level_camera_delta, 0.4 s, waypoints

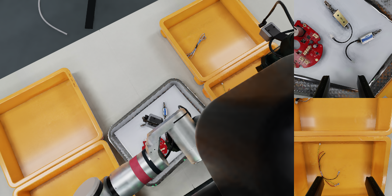R 395 678 310, -4 99 16, 86 -4 50, 65. L 99 781 103, 2 99 16, 32 -16 93, 42. Camera 851, 0 96 27, 100 0 0

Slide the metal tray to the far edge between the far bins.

L521503448495428483501
